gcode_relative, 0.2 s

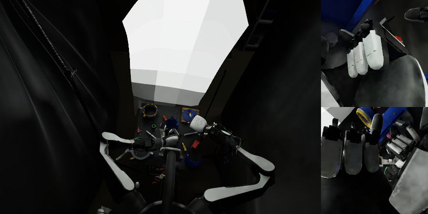R 479 -162 102, -2 33 -94, -49 -82 -28, 66, tips 36 117 70, 40 26 78, 22 74 4, 36 74 -10, 49 73 -28. L 470 -3 34, 80 0 -60, 1 -100 2, 19, tips 25 -93 82, 24 -47 84, 23 -73 23, 40 -70 12, 57 -68 2. Camera -108 38 1168, 56 4 -83, 11 -99 3

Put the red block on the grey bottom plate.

T1 G91 G1 X-8.5 Y-5.7 Z-10.2 A6.8 B9.1 C3.5 S46.8
T1 M100 (thumb) 1.4 -7.5 -0.6
T1 M100 (index) 0.9 7.8 -1.3
T2 G91 G1 X-26.1 Y7.5 Z14.6 A-1.6 B2.0 C1.5 S25.3
